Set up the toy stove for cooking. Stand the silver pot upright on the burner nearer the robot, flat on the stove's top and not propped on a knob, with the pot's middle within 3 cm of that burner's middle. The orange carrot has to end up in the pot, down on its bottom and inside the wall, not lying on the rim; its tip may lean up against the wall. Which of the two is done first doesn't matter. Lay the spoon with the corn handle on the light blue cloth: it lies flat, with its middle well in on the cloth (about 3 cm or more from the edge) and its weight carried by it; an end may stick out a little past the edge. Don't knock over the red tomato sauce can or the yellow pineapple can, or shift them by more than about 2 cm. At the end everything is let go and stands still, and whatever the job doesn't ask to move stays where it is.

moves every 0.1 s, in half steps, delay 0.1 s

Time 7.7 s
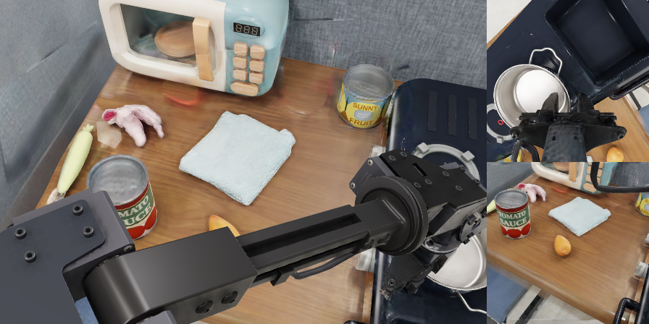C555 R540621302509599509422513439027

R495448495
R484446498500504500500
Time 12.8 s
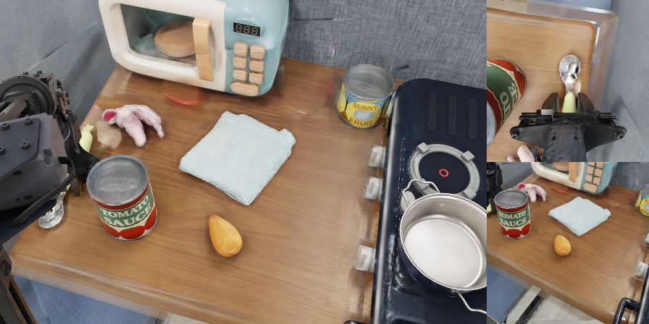C555 R446640340492600500402492519027

R500500500502500500473
R500500500500500500482
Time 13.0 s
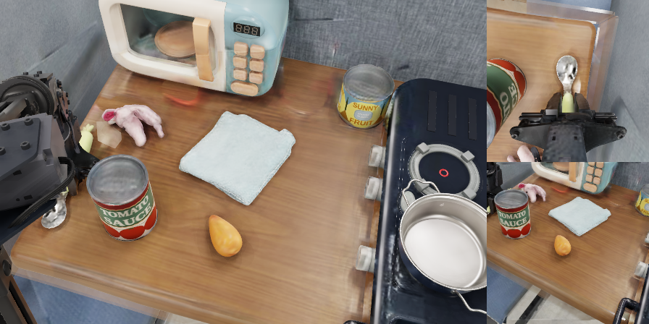C555 R446640340492600501402492519018

R500500500500500500482
R500500498500500500482
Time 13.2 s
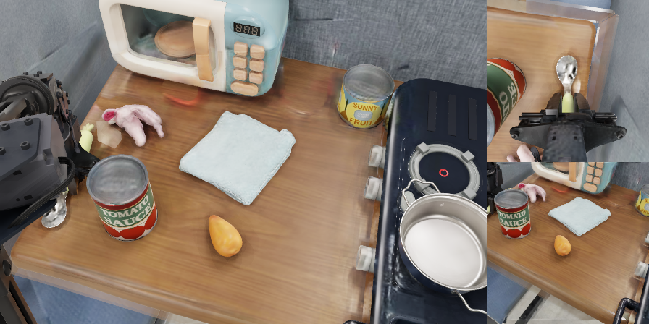C555 R446640340492600501402492519018

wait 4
R500478500
R502458500
R505428513500494500490
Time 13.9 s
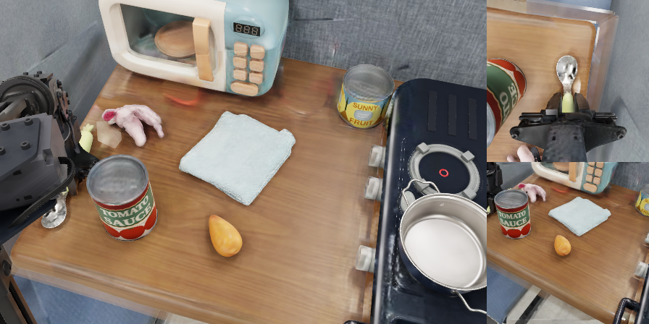C555 R446640339492600500402492518018

R506400528502488500490
R524394540506490501490
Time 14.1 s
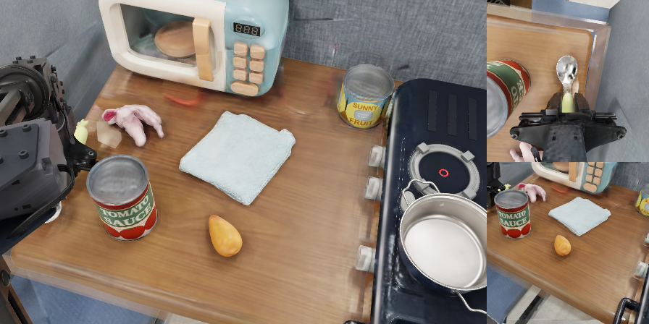C555 R445633340492600496401492515018

R540400540506492499490
R568420536504494499490
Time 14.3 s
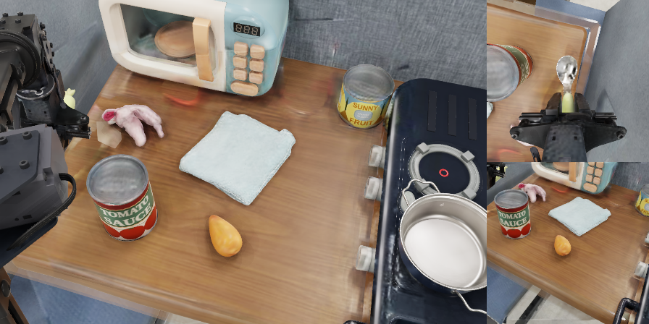C555 R446623343491600496401491509018

R579440530504492499490
R600468520502494498490
